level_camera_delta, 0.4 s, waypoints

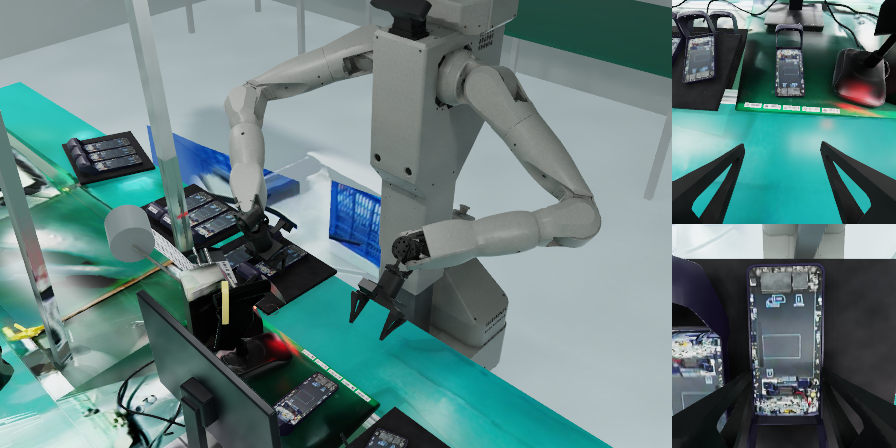R -186 1270 1645, 23 94 23, 71 0 -70, 75. L 77 1173 1272, -47 70 -53, -75 0 66, 90. Base. Camera 1276, 0 56 83, 100 0 0

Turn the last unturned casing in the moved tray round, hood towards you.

R500445499500500500493 L501499499500500499500 B500500500
